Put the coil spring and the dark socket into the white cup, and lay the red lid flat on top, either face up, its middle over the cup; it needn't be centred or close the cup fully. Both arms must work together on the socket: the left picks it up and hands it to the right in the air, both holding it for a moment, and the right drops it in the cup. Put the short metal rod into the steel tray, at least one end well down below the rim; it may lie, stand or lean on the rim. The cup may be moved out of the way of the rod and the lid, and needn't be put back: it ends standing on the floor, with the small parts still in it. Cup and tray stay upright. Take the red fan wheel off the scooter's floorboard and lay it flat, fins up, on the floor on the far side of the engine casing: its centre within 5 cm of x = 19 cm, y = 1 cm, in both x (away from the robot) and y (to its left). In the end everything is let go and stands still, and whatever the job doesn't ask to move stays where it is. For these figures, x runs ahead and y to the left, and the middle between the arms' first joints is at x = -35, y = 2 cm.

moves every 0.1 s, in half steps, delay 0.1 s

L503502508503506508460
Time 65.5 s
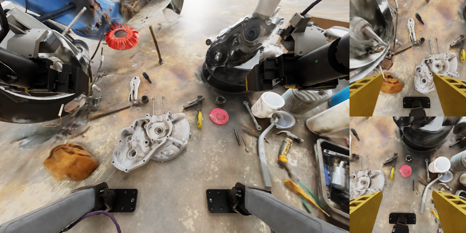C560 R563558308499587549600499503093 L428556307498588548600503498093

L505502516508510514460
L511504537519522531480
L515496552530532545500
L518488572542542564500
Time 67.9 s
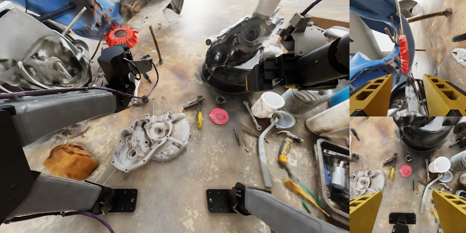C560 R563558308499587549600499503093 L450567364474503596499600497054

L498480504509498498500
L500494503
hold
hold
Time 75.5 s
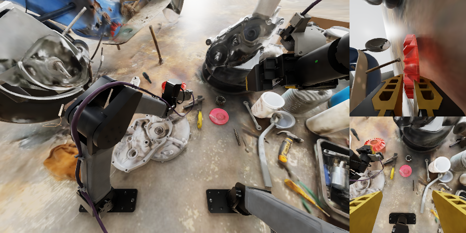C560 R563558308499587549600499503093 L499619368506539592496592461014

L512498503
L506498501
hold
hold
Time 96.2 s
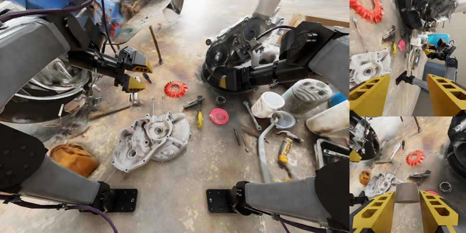C560 R548576331440565546579538549042 L476568326583555508555417501067

R682566500438582462490 L391484458554506602500
R686570497436582464490 L380484434551504605500
R687564496440584463490 L376486416548504604500
R686558492443582463490 L382498401537502593500
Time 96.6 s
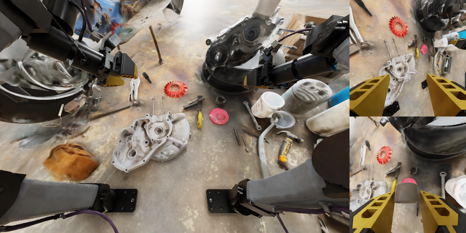C560 R576583336470584546595530507042 L461563320550581529586454480067

R685554487446582463490 L394504403528502582500
R669552482450576468490 L418506427516500563500
R651552476454570470490 L437506448510500548500
R608564469462554477490 L458508472502500532500
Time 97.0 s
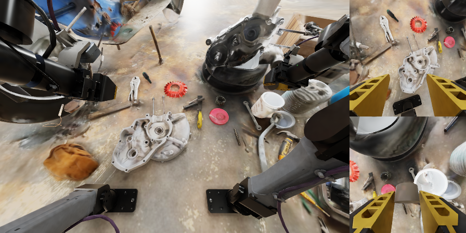C560 R603591341497594535594515468042 L448561306520588544597490476067

R574576468468540482490 L474512483498502520500
R544570468475526487490 L483508488495502514500
R532566475480518488490 L489506489497502510500
R525550480484514490490 L490504490496500508500
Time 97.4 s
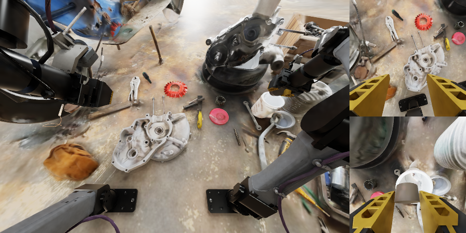C560 R612599339505597525588507453042 L446562304514588545597498475067

R523534484487512490490 L490504490496500508500
R522522486489510489490 L491504489497500505500
R520520484489510489490 L495502491
R519522482487510490490 L497500492
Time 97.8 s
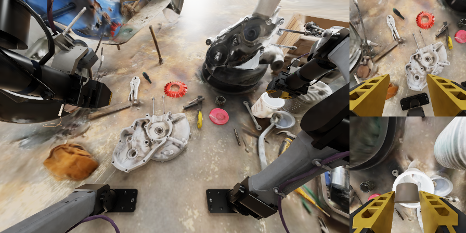C560 R613602339506597524588506452042 L445563303511589544597500475067

R518520481487510490490 L499500496
R516516482488508491490
R513514487491506495490
R508510491495504497490
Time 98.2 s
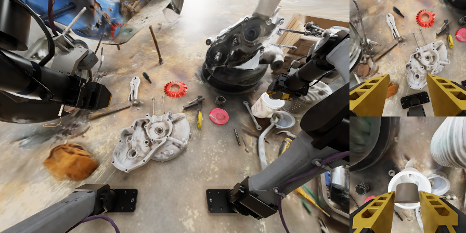C560 R615604338510597521586502449042 L445563303511589543597501474067

R503506495
hold
hold
R500496503
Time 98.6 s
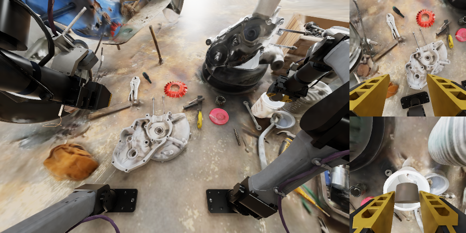C560 R615605337511598518585500448042 L445563303511589543597501474067

R500496503
R498496501
R498496501
R498496501
R498496501
R498496501
R498496501
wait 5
R500496500500498500514
R500496500500498500513
R500496500500498500512
hold
